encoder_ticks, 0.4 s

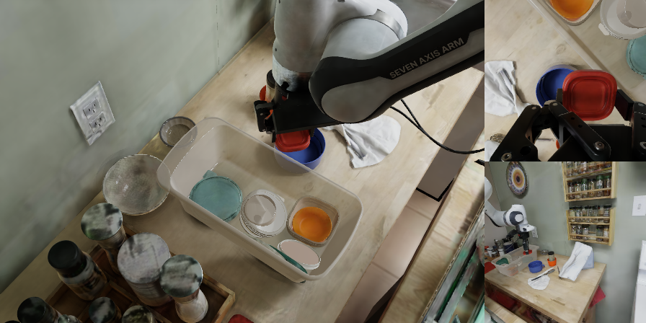R joints 9 -2 5 -140 -1 138 57, 457 118 145, -1 0 -100, 70 72 -1, 67. Camera 233 581 869, 31 -42 -85, -80 -59 0
2156,2021,2105,453,2042,3613,2700,67

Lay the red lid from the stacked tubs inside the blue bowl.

2122,2036,2064,422,2042,3666,2570,50
